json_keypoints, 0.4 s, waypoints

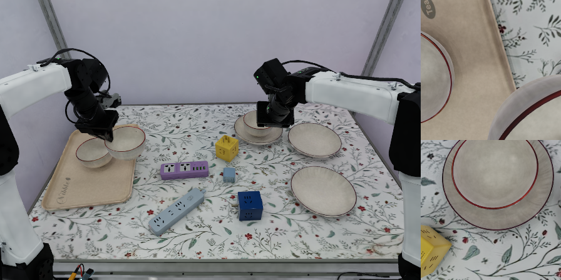R 438 -144 156, 54 6 -84, 0 -100 -8, 44. L 378 332 151, 18 -9 -98, -17 -98 6, 4. Camera -199 12 654, 75 3 -66, 1 -100 -2
{"right": {"points": [372.3, -152.0, 256.2, 437.6, -112.5, 158.2, 437.5, -176.5, 153.3]}, "left": {"points": [356.5, 342.9, 268.9, 375.6, 320.0, 152.0, 379.7, 343.6, 150.6]}}

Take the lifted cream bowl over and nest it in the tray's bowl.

{"right": {"points": [439.3, -200.0, 205.8, 511.0, -160.3, 112.5, 510.7, -224.0, 107.1]}, "left": {"points": [381.1, 442.7, 262.7, 407.0, 425.9, 146.3, 406.2, 445.8, 145.0]}}
